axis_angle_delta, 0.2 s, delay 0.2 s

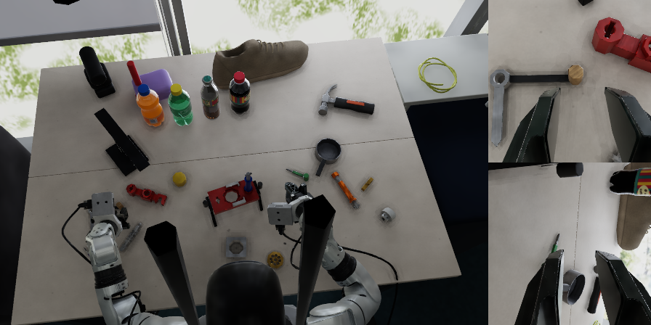R 345 -123 116, 77 22 -60, 60 8 80, 24. L 347 333 49, 70 2 -71, 4 -100 1, 33. Camera -27 12 1047, 44 -3 -90, -8 -100 -1

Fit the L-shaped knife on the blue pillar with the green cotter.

right position: 1.6 -4.3 -2.3; rotation: 0.75 0.15 -0.64 41.7; gripper: 2.5
left position: 0.0 0.0 0.0; rotation: 0.88 -0.01 0.47 0.1; gripper: 3.5
